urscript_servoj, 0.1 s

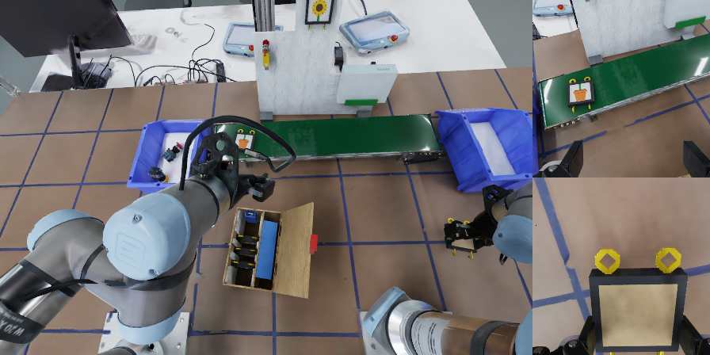R joints 42 -91 136 -128 -96 -36, 299 -547 59, -17 3 -98, -21 -98 0, 72. L joints -116 -76 -123 -31 95 -4, 416 44 340, 61 -22 -76, -34 -94 0, 88. Camera 183 -26 814, 41 5 -91, -1 -100 -6
servoj([0.7376, -1.5894, 2.3748, -2.2421, -1.6695, -0.6279]) # right
rq_move(45) # right
servoj([-2.0328, -1.3298, -2.1420, -0.5354, 1.6510, -0.0662]) # left
rq_move(0) # left

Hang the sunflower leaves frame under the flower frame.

servoj([0.7351, -1.5981, 2.3644, -2.2042, -1.6467, -0.6524]) # right
rq_move(82) # right
servoj([-2.0190, -1.3318, -2.1502, -0.5138, 1.6090, -0.0645]) # left
